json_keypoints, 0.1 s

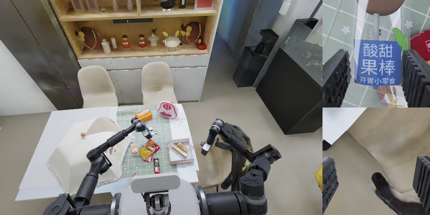R 406 -373 169, -1 -1 -100, 73 -68 0, 55. L 617 50 126, 13 -31 -94, -92 -39 1, 35. Camera -103 -16 1342, 64 -4 -77, -9 -100 -2
{"right": {"points": [406.8, -372.0, 288.9, 378.4, -347.8, 168.8, 433.2, -398.9, 169.0]}, "left": {"points": [602.3, 87.1, 239.4, 591.9, 38.9, 126.6, 642.8, 60.3, 126.2]}}

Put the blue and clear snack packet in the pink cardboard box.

{"right": {"points": [406.6, -372.3, 288.8, 378.1, -347.8, 168.7, 433.5, -399.4, 168.9]}, "left": {"points": [580.3, 41.9, 231.7, 574.9, -5.4, 118.5, 621.6, 18.2, 118.5]}}
